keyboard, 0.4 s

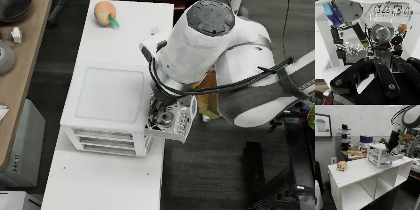R -10 691 339, -25 97 4, -15 0 -99, 16. Camera 846, 0 89 46, 100 0 0

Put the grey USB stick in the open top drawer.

> x16
